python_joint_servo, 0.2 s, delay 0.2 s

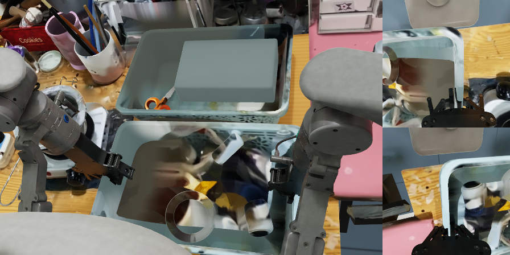R joints 89 67 -109 -127 -19 -26 61, 274 -157 48, 1 21 -98, 0 98 21, 4. L joints -104 52 124 -123 15 -23 -52, 285 145 45, -1 -21 -98, 2 98 -21, 4. Camera 8 -195 688, 49 28 -82, 17 -96 -23
right.servo_j([1.559, 1.172, -1.902, -2.212, -0.332, -0.448, 1.057])
right.gripper.move(0.004)
left.servo_j([-1.823, 0.915, 2.168, -2.145, 0.267, -0.403, -0.903])
left.gripper.move(0.004)

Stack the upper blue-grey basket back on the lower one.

right.servo_j([1.705, 1.216, -1.818, -2.260, -0.094, -0.489, 1.214])
right.gripper.move(0.000)
left.servo_j([-1.984, 0.963, 2.104, -2.185, 0.055, -0.475, -1.034])
left.gripper.move(0.000)
